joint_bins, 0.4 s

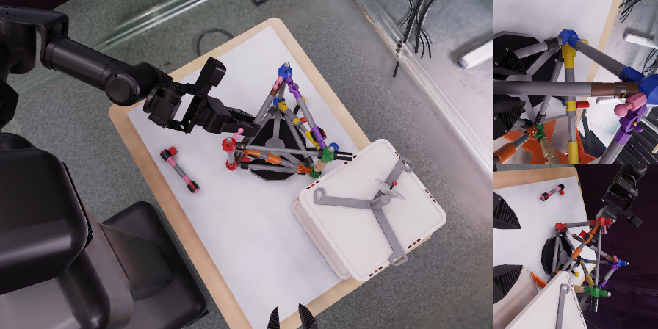R joints -66 -116 96 -124 -58 -17 46, 297 -304 272, 37 81 -45, 91 -41 1, 40. L joints -27 57 -54 -123 101 8 41, 467 97 134, 68 -41 -61, -7 -86 50, 31. Camera 270 -193 1102, 13 21 -97, 85 -53 0

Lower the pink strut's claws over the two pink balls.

128 128 128 128 128 128 128 109 134 144 132 110 133 123 130 87
